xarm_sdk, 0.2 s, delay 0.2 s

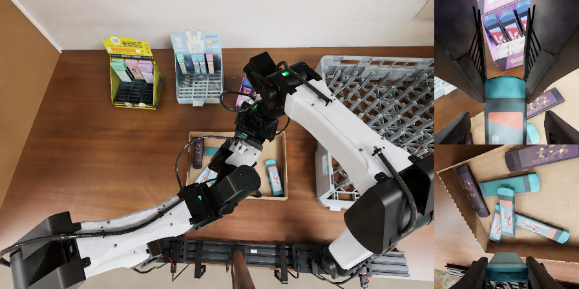R 298 -3 170, -6 40 -91, -32 -88 -36, 30. L 272 13 159, 89 -15 -42, -32 -87 -37, 53. Camera 40 10 750, 37 9 -93, 5 -100 -7
right.set_servo_cartesian([298.4, -2.6, 170.2, -158.2, 10.4, -15.8])
right.set_gripper_position(273)
left.set_servo_cartesian([271.9, 12.9, 158.7, -138.7, -56.0, -56.3])
left.set_gripper_position(486)

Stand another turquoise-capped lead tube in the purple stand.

right.set_servo_cartesian([309.3, -10.2, 172.2, -158.6, 10.5, -15.7])
right.set_gripper_position(198)
left.set_servo_cartesian([263.0, 17.3, 160.9, -139.5, -56.5, -55.0])
left.set_gripper_position(491)
